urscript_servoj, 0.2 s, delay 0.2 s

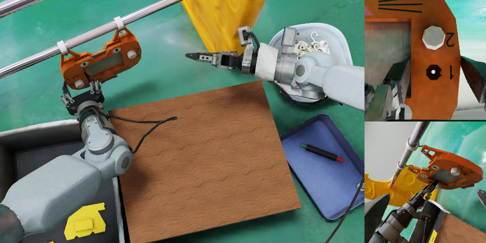R joints -4 50 -73 59 121 -6 -49, 600 -65 316, 42 90 -13, 43 -33 -84, 100. L joints 17 -56 62 -75 99 23 56, 651 229 212, 89 22 -40, -25 97 -2, 55. Camera 114 61 1193, 35 -8 -94, -21 -98 0
servoj([-0.0646, 0.8736, -1.2660, 1.0260, 2.1044, -0.1073, -0.8585]) # right
rq_move(3) # right
servoj([0.2911, -0.9700, 1.0839, -1.3117, 1.7337, 0.3962, 0.9719]) # left
rq_move(117) # left

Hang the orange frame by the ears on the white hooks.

servoj([0.2967, -0.9851, 1.0590, -1.2722, 1.7350, 0.3824, 0.9447]) # left
rq_move(152) # left
